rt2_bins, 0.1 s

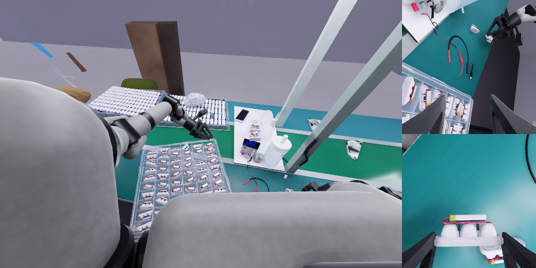R 244 -394 70, -9 43 -90, 89 45 13, 61. L 503 14 222, -33 -83 -45, -51 -24 83, 41. Base. Camera 60 62 705, 69 -1 -72, -2 -100 0

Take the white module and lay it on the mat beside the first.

0 122 122 120 121 134 134 120 129 124 131 127 126 126 135 128 128 128
